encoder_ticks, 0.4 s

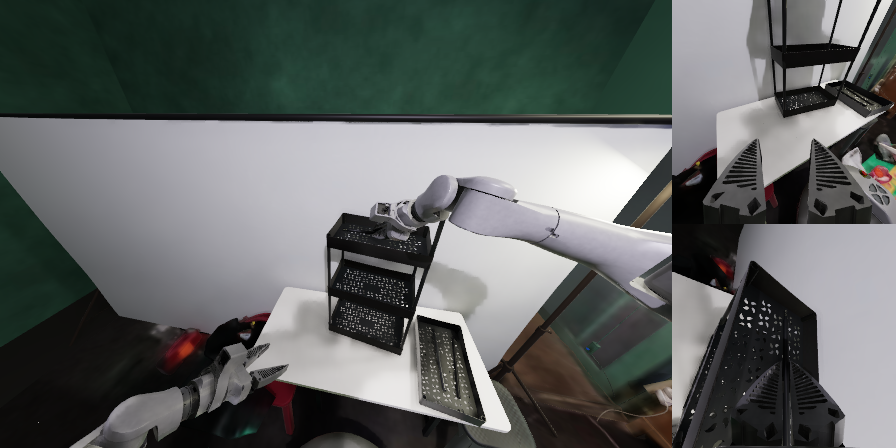R joints 14 -63 -59 -139 11 -70 37, 633 -125 525, 69 24 -68, 72 -17 67, 10. L joints 97 28 -15 -120 -9 16 -37, 375 217 203, 63 -50 -59, -63 -78 0, 89. Base. Camera 54 22 884, 87 0 -49, 0 -100 1
2208,1336,1371,470,2168,1247,2474,10,3148,2367,1882,682,1944,2228,1631,89,0,0,2048

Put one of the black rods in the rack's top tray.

2221,1343,1353,479,2157,1247,2479,5,3148,2367,1882,682,1944,2228,1631,90,0,0,2048
